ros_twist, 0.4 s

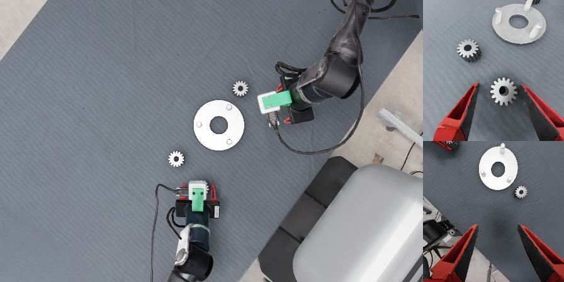R 280 -176 161, 14 20 -97, 75 -66 -2, 66. L 327 110 28, 36 -53 -77, -83 -56 0, 65. Camera 347 30 1037, 3 -4 -100, -81 -58 0

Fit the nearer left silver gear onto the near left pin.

right_twist: {linear: {x: 0.204, y: 0.010, z: -0.138}, angular: {x: 0.60, y: -0.57, z: 0.18}}
right_gripper: {position: 0.064}
left_twist: {linear: {x: -0.001, y: 0.000, z: -0.017}, angular: {x: 0.01, y: 0.00, z: 0.02}}
left_gripper: {position: 0.023}
